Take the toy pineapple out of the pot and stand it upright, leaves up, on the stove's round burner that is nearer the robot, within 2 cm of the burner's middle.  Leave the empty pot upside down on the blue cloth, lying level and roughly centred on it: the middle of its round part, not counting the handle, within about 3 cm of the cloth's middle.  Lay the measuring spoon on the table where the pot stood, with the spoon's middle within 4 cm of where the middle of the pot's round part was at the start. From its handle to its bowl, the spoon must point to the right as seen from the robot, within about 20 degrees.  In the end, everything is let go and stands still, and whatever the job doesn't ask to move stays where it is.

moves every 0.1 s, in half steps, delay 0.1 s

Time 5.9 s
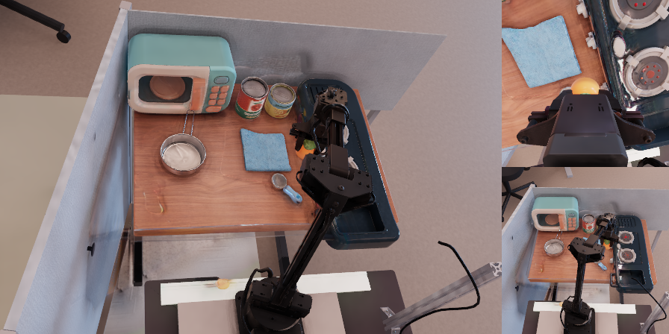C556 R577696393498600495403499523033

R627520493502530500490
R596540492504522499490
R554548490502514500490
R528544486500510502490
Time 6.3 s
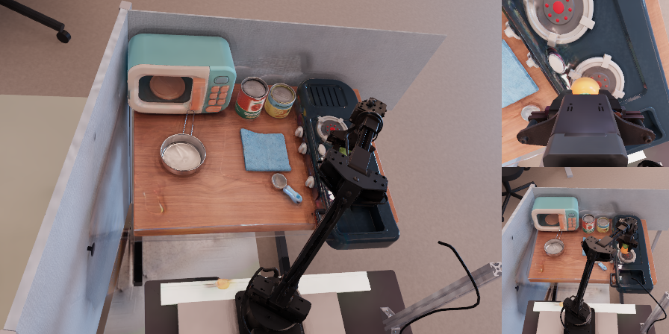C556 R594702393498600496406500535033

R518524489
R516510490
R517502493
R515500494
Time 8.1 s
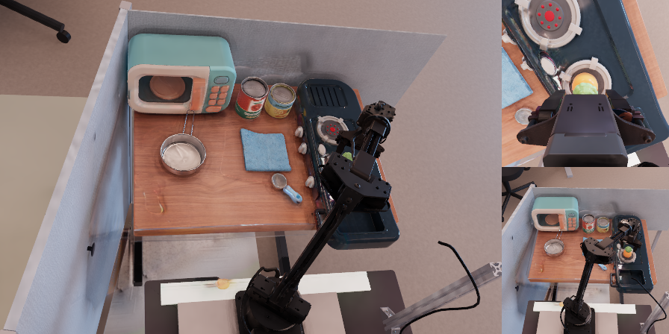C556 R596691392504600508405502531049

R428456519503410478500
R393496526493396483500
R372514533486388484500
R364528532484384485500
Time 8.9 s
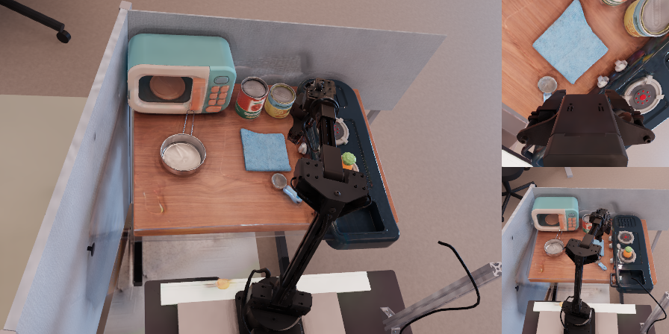C556 R560693397508599510460513409046

R364524530496386483500
R363526526498386484500
R363526524498390484500
R363528524500392484500
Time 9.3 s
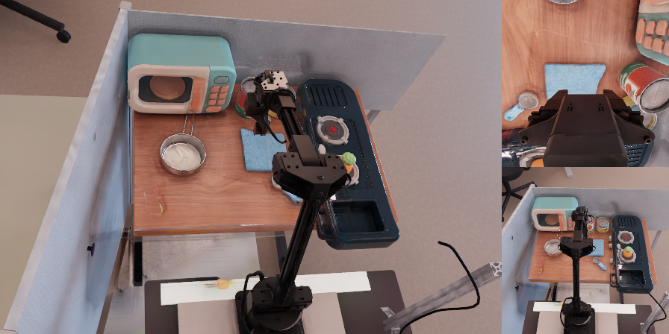C556 R540697402508598516535513407044

R363528522503392482500
R372530517505396483495
R379530514507400483495
R410532506503408480500
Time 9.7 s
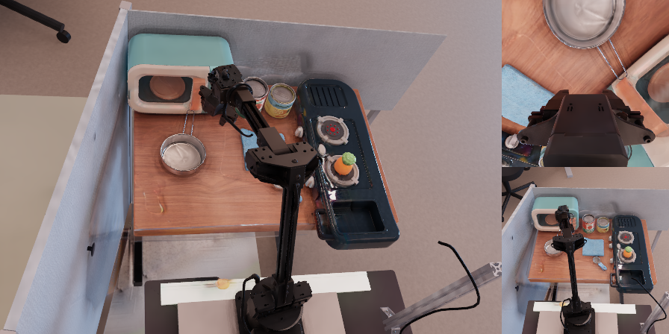C556 R522702408504597524588508454039

R431534502501414480500
R458522498500448486500
R474508496501482494500
R481498495503492496500
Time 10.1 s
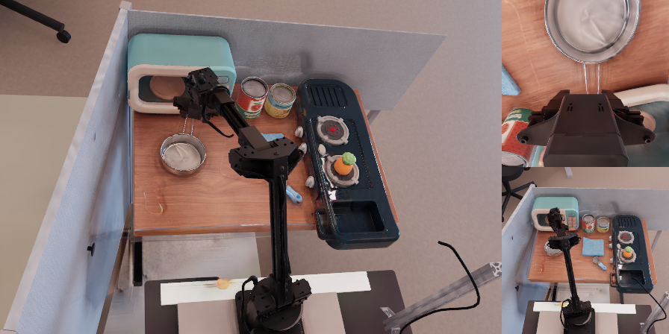C556 R516707410503597524599500487039

R481498495503492496500
R481496495502494498500
R481498495500494498500
R484498496500494498500
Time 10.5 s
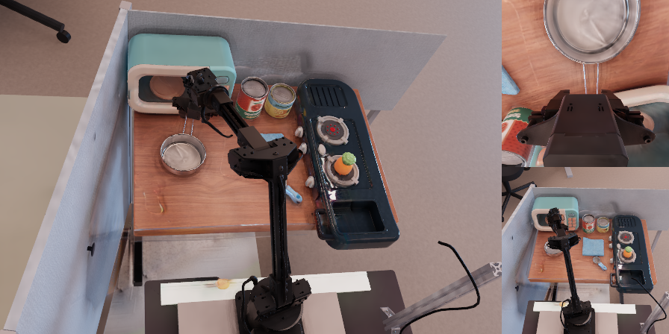C556 R515707410503597525599500489039

R490498497
R496500497
hold
hold
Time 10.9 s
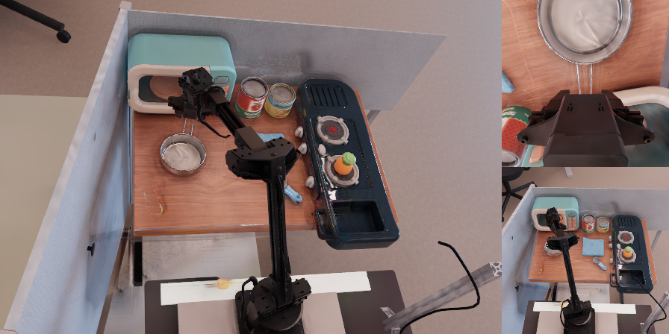C556 R514706410503597526600500490039

hold
R502516498
R503534494498500498500
R503536494
R501532492
R501524496
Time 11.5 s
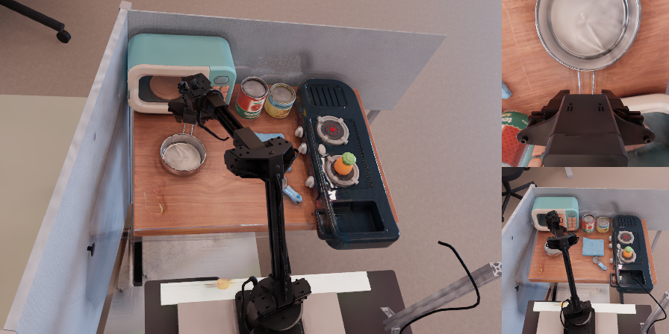C556 R514712409504597525600499492039

R500520500
R500520500
R502520498
R500516498
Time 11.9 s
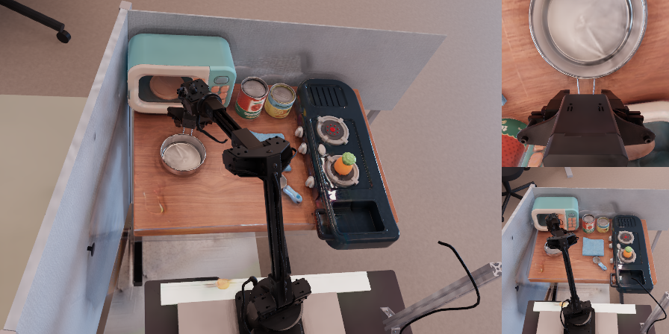C556 R514715410503597526600499492039

R500514498
R500512498
R502508500498502500461
R502506500498502500461
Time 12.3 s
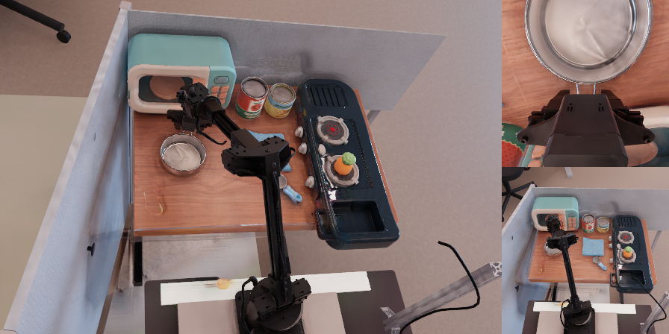C556 R514717409504597525600498492025

R500502498500502500476
R500502498500502500481
R502502498498502500481
R500500500500500500481
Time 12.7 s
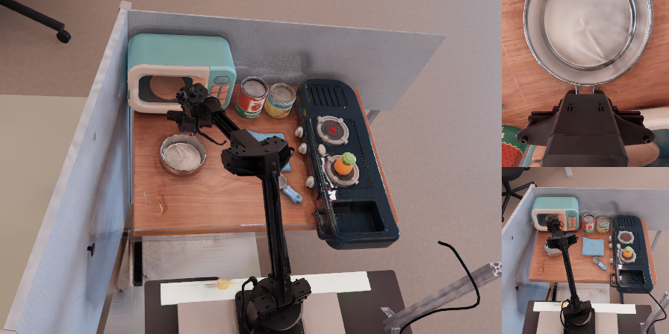C556 R514717409504597525600498491020

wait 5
R502472490
R503446480
R503404482502500502490
R497364491505500505490
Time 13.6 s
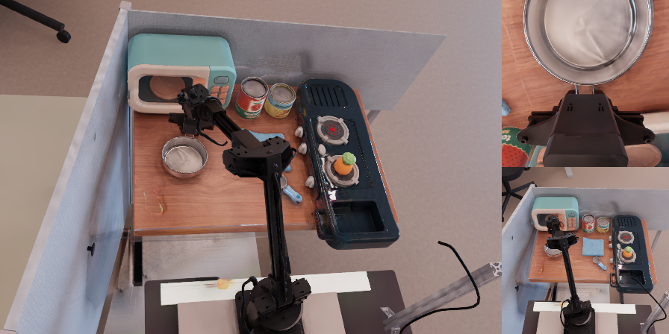C556 R515713405506598521599496490020

R521392497507534505490
R548442493506564501490
R559480485500578498490
R564494479500584498490
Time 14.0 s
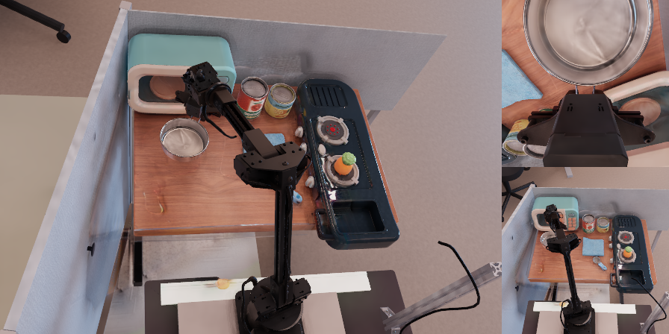C556 R518699402513597520589497455020

R558492477502584500490
R560490475502588500490
R559492473502590500490
R553492470502590500490
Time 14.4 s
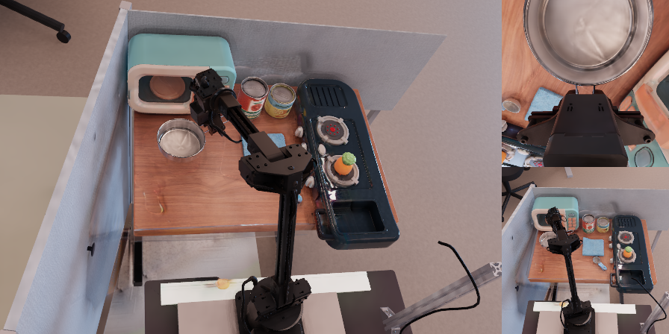C556 R524699395524597509547497412020

R545496468500588500490
R537496467500588502490
R533498469500588502490
R529498470499588504490
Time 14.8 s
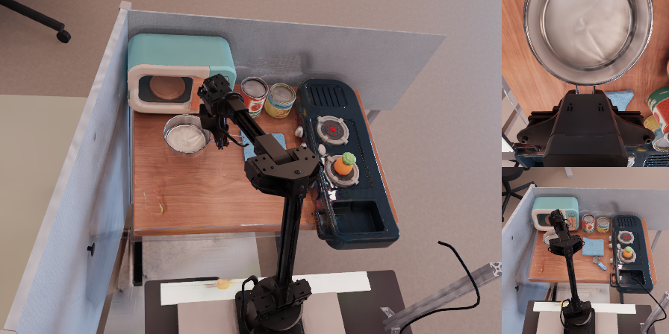C556 R528700388527596494487498401020

R526500474501590504490
R526500478500592502490
R525500482500590502490
R524500486501588504490
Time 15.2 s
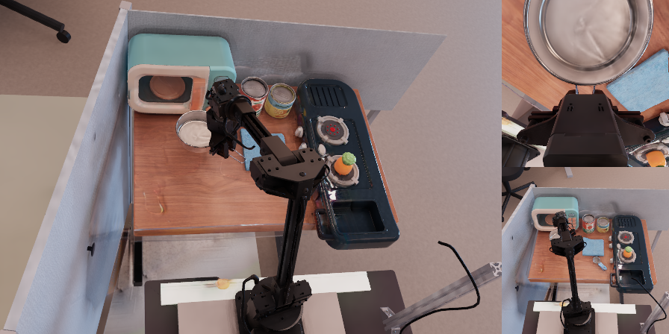C556 R528702384520596480431499428020

R531504493501590504490
R534504501503590505490
R546506505504590503490
R553508508504588503490
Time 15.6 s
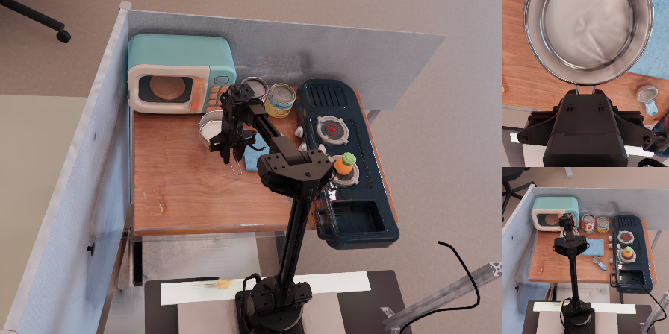C556 R532704384506596473402500481020

R563514510501584504490
R569520511499582504490
R566534508498568502490
R554544506500554502490
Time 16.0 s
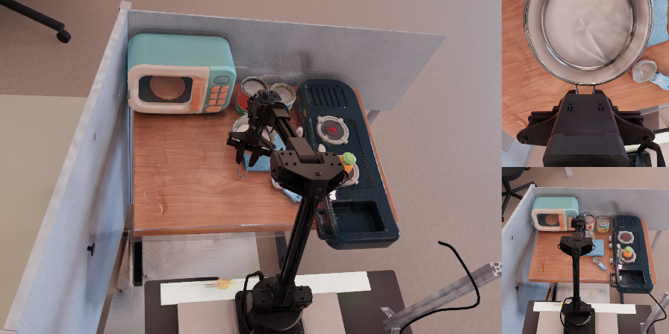C556 R542707388492597476405500531020

R534544505500530502490
R520540501500512502490
R512522500501506504515
R512506500499506504515
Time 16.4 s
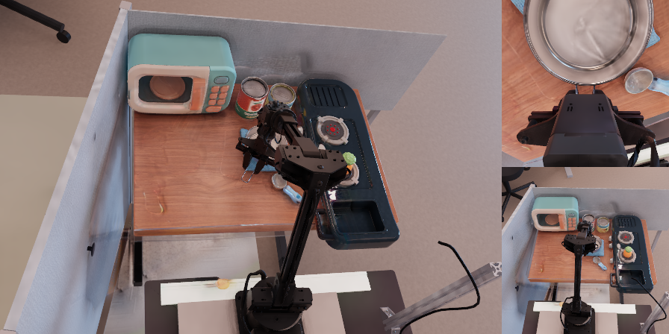C556 R545715388489597476409500541021

R512498502502508502513
R514498502502508502500
R514498502502506502500
R514498502502506502500
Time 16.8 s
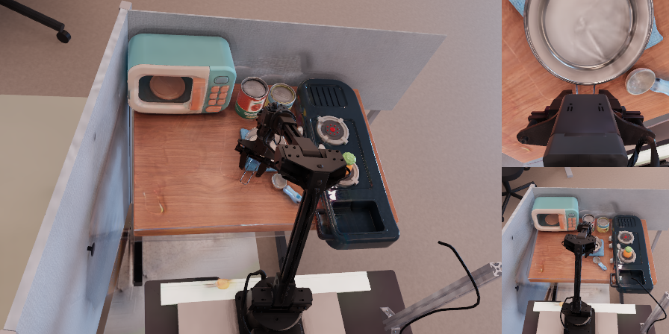C556 R545715388489597476409500542034

R510498502
R500494498525506508505
R493490493550506514505
R492486485557504511508
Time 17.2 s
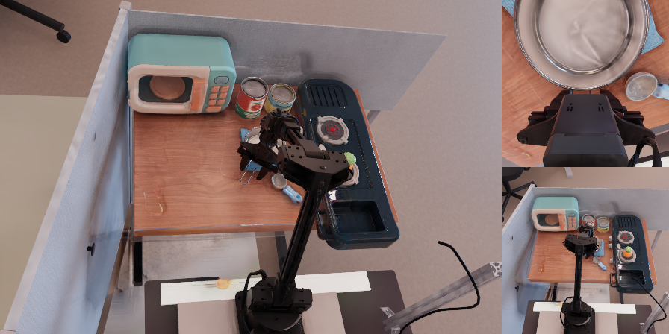C556 R545717387482598492411488544038

R494484487556500505506
R489492482551498496508
R487494482550496489505
R484496483545494485506
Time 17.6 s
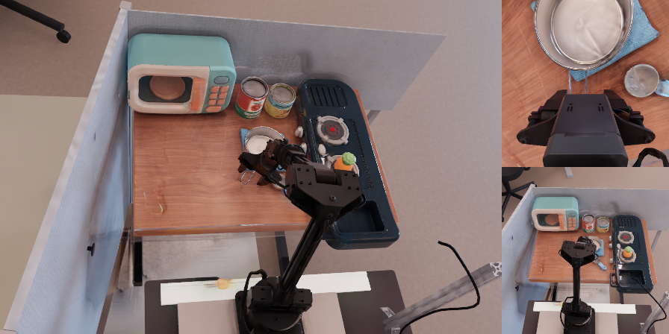C556 R546714385485594531411473538047

R482496485543494482500
R477502488538494477500
R481508491534496473500
R483508493533498471500
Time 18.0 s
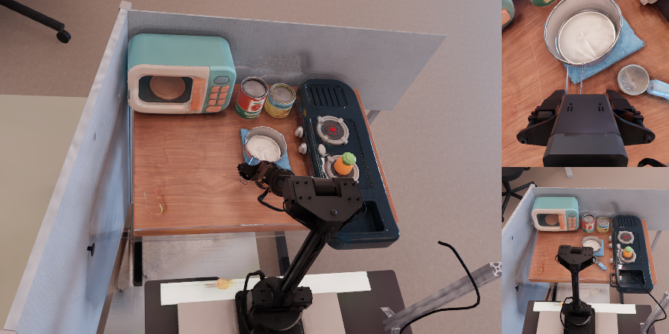C556 R547713384501580560408477532051

R481504495531498470500
R479506493529502470500
R479506495531504470500
R474506496531504470493
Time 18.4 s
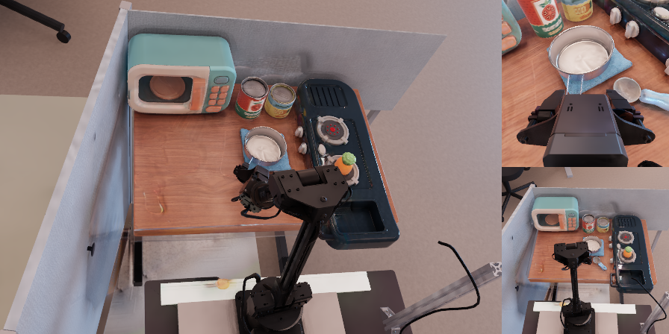C556 R547712385523559577407490535050

R476504500535506471493
R476506500539508472486
R476508498541508470489
R476512496521500483460
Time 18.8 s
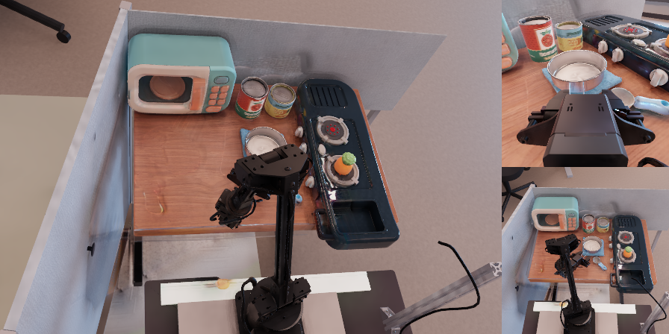C556 R547711385543527586411498545035

R476514498501494494465
R482504499498494500479
R484500500500494502482
R484500500502494502482
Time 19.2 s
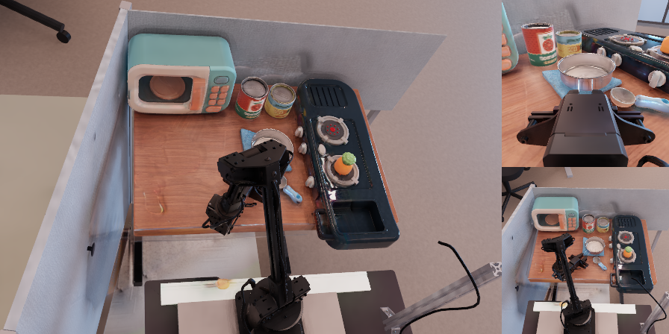C556 R546712384544525586411500545019

R484500500500494502482
R488502500
R494500501
R494500501
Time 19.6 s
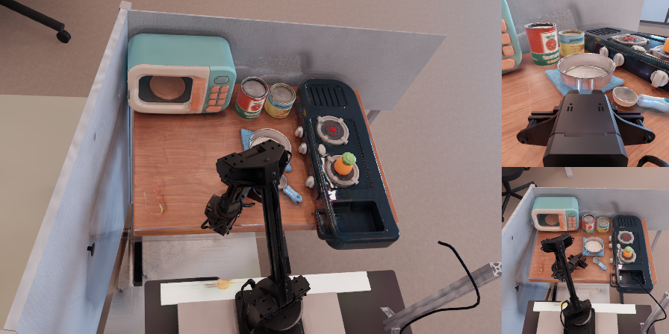C556 R545712384542525587410500544019

R496502499
R496502501
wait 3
R498478500521506532490
R498454502543510563490
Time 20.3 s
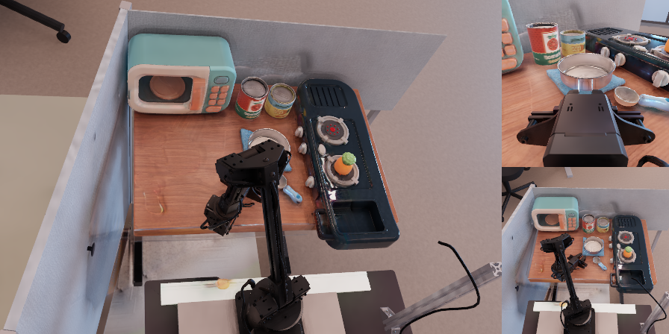C556 R545711385542524588411490545019

R500448500549512576490
R506448501549514576490
R506454501549516578490
R504460501547514576490
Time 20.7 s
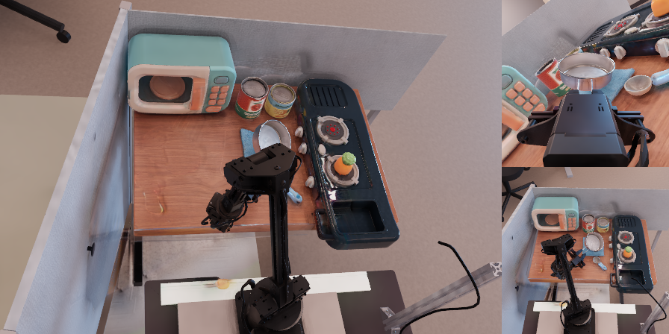C556 R545702385538517591440430538018

R506468501543514577490
R508478499540514581490
R510482500540514581490
R510486500540514581490
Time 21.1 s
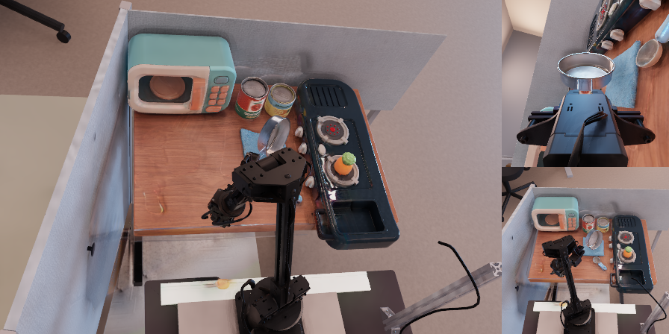C556 R547697384538512592496401514018

R510488500541514579490
R512490500541514579490
R514498502541514579490
R512504502541514579490
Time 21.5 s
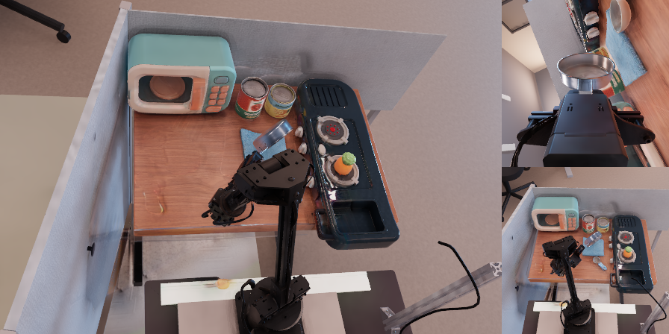C556 R548698383539508592555418484018

R512510504541514579490
R512510504541514579490
R512518504535514576490
R510524503529514573490
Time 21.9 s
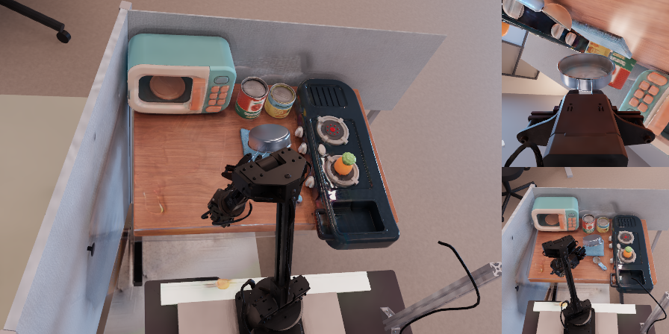C556 R549702383542508590588473461018

R510538502512510552490
R510546500497508534490
R510546500489506517490
R510550498485504508490
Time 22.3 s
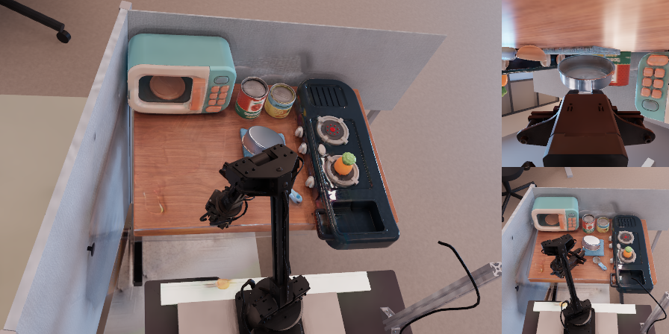C556 R548709383543515589590501457019

R511552494481504505490
R511554494481504507490
R515538494485504504490
R515518496494504499490
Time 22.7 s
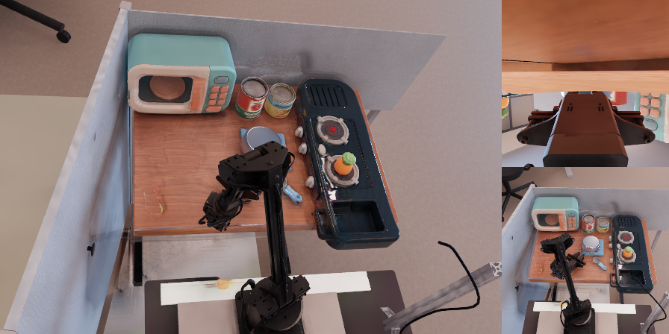C556 R547716382541526587590500457019

R514506498
R516506500
R516504500
R516504498
R514502500
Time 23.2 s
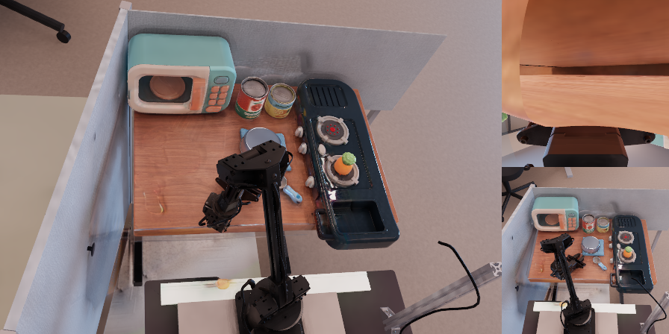C556 R547717382541526587590500457019

R510502502
R506502499
R504500499
hold
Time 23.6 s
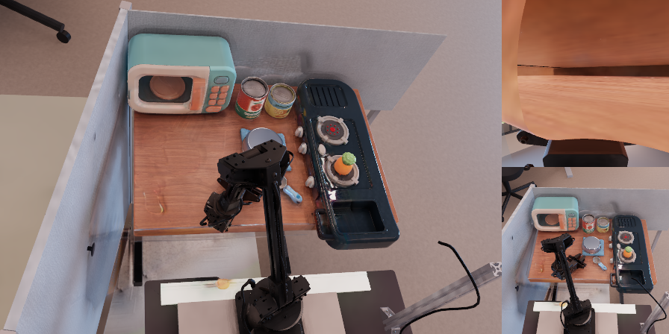C556 R548717382542526587590499456019

hold
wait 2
R500500500500500500518
R500500500500500500518
R500492500500500500515
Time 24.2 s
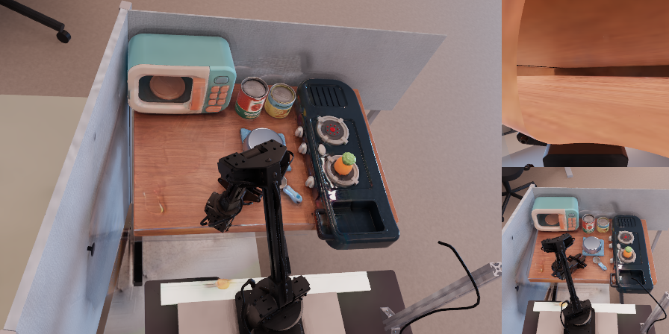C556 R549718382543526586590499456034

R498486500502498500500
R496482497504498503500
R497480495
R496472497486482486500
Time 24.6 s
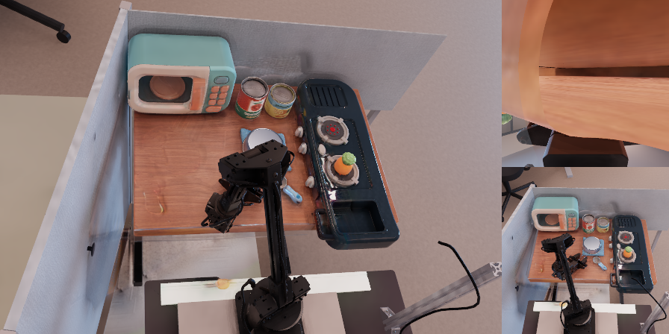C556 R549716382543526587590500456035

R496466499468466471500
R498458500467460463500
R500452500472456461500
R498454500474452458500
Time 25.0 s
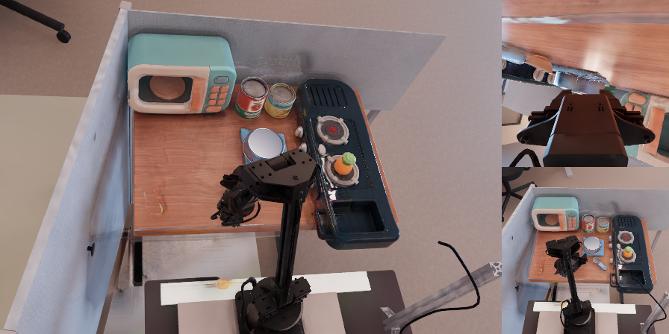C556 R548710382526541587593466488035

R502454498480452457500
R504458499481450453500
R509464497482450449500
R510468502484448445500
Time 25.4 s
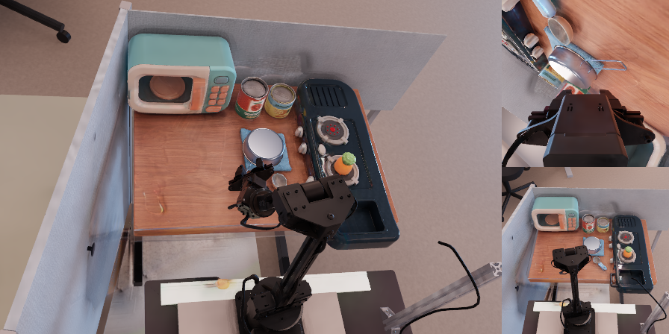C556 R548703382509551586572437530035

R514470504486448443500
R520480503485446441500
R522488499483446439500
R531496499479446438500
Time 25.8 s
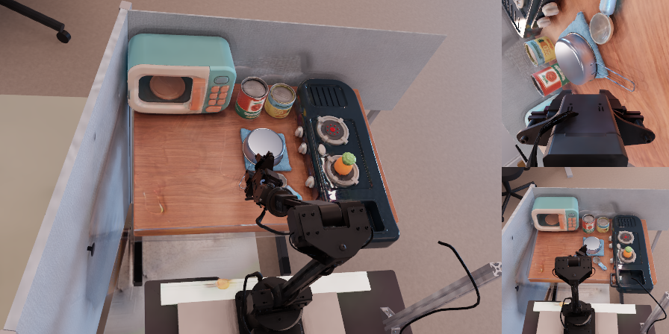C556 R550701382499562578521424561035

R531502497475442440500
R535510497473440441500
R535518495468436443500
R533516493468432445500
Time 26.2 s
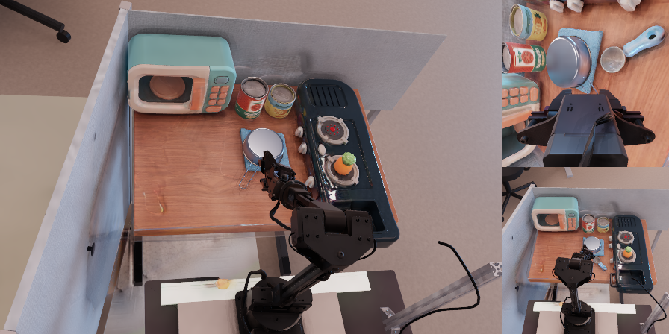C556 R554703382496578562458442570035

R533510495469428449500
R535512493468430457500
R537512494466426456500
R537510494464422458500
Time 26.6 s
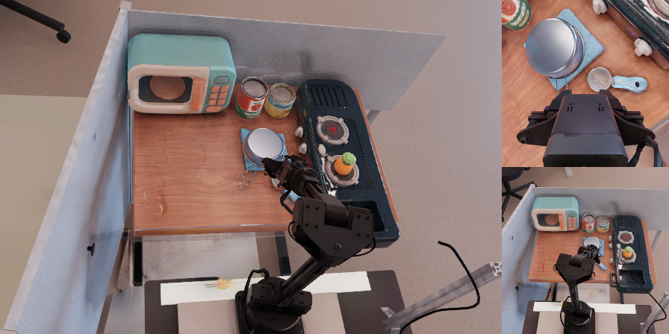C556 R558706380498592540411481541035

R537506494464418460500
R533506493463414466500
R529504494460410468500
R519502497456406471500
